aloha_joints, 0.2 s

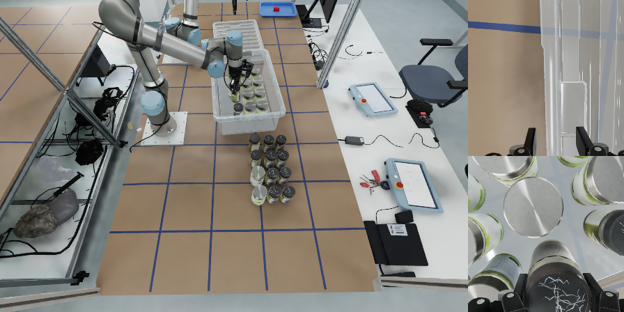R joints 96 -90 119 -121 -90 24, 431 -196 150, 0 0 -100, -30 -95 0, 57. L joints -33 -113 -100 -58 90 51, 432 801 97, 0 -1 -100, 9 -100 1, 44. Camera 427 -1133 997, -1 50 -87, 100 -1 -2
[-0.572, -1.972, -1.740, -1.004, 1.563, 0.895, 0.50, 1.674, -1.566, 2.083, -2.109, -1.573, 0.415, 0.65]

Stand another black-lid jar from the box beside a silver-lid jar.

[-0.572, -1.972, -1.740, -1.004, 1.563, 0.895, 0.50, 1.671, -1.592, 2.054, -2.051, -1.573, 0.416, 0.19]
